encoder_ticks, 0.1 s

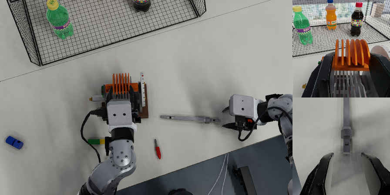R joints -39 -69 35 28 32 -4 75, 280 -224 41, 16 66 -74, 97 -24 0, 35. L joints -35 13 -22 -31 -40 52 50, 363 33 156, 98 -11 -17, -11 -99 0, 38. Camera 87 22 917, 31 -5 -95, -17 -99 0
1605,1265,2449,2369,2415,2001,2903,35,1648,2191,1801,1698,1598,2644,2622,38

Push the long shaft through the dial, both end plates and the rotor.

1605,1265,2449,2369,2415,2001,2903,34,1655,2193,1795,1704,1607,2633,2614,0
